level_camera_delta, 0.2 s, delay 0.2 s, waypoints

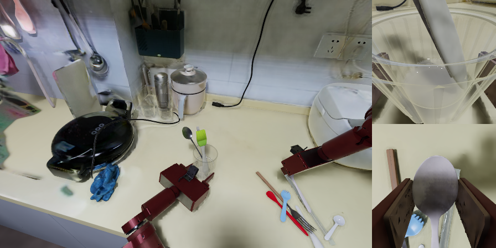R 336 476 350, -11 93 36, 95 0 30, 32. L 58 526 380, 65 26 71, 74 1 -68, 66. Base. Camera 550, 0 64 77, 100 0 0

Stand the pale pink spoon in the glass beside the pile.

R499491496500500500468 L501500500499499499484
